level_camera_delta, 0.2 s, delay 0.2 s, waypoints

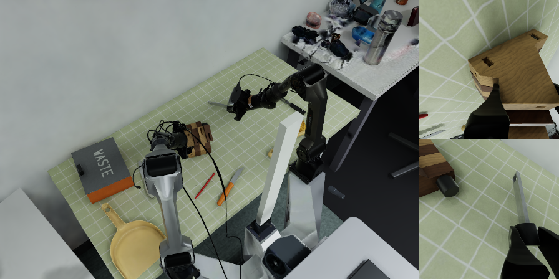R 94 1090 1009, -59 68 43, 35 -26 90, 27. L -84 1063 817, 36 70 62, -24 -57 79, 64. Camera 1147, 0 79 61, 100 0 0

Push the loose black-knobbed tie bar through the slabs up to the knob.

R530500420508448500488 L500500501499500499489
